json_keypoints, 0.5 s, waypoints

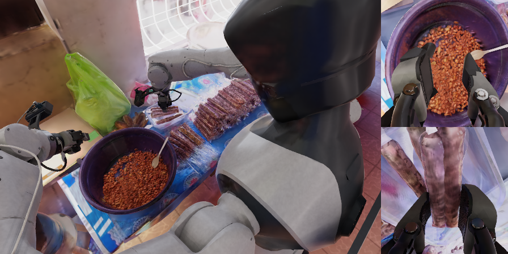R 562 -74 59, 7 -6 -100, 75 -66 9, 30. L 481 302 257, 38 -54 -75, -39 -83 40, 26. Camera -38 334 814, 45 -43 -78, -69 -72 0
{"right": {"points": [553.9, -67.0, 178.5, 543.1, -57.6, 56.7, 580.5, -90.4, 61.1]}, "left": {"points": [435.3, 366.4, 346.6, 472.3, 282.4, 265.9, 490.4, 320.9, 247.4]}}

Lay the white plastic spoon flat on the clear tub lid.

{"right": {"points": [537.7, -53.5, 262.5, 525.5, -44.2, 140.6, 564.8, -77.7, 145.2]}, "left": {"points": [435.4, 366.5, 346.5, 472.4, 282.1, 266.0, 490.7, 321.3, 247.2]}}
